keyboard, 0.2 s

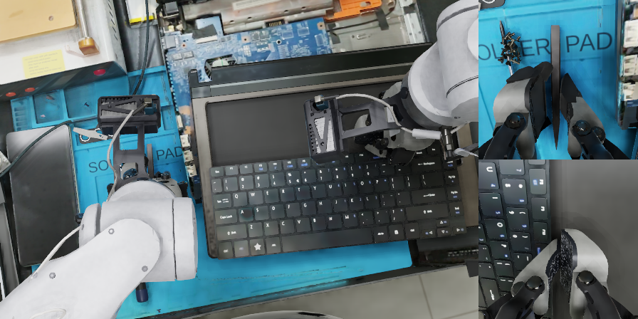R 165 858 150, -25 95 -16, -10 14 99, 0. L -111 883 107, -9 93 34, 99 7 7, 6. Camera 896, 0 99 15, 100 0 0

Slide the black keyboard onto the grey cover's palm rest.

R> s1 L> z13
